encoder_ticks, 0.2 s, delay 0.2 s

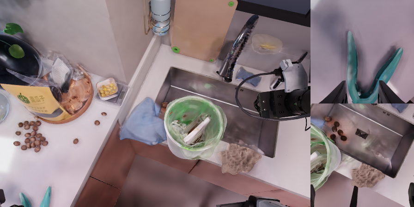R joints -12 78 98 -83 -5 -12, 283 -295 315, 45 -1 -89, 2 -100 2, 98. L joints 87 78 53 -51 25 59, 87 512 118, 44 18 -88, 41 -91 1, 33. Camera 54 56 842, 45 -3 -89, -10 -99 -2
1910,2940,3168,1102,1993,1909,98,3032,2941,2648,1469,2333,2723,33

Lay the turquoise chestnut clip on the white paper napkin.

1910,2940,3168,1102,1993,1909,98,3071,2963,2666,1462,2376,2780,35
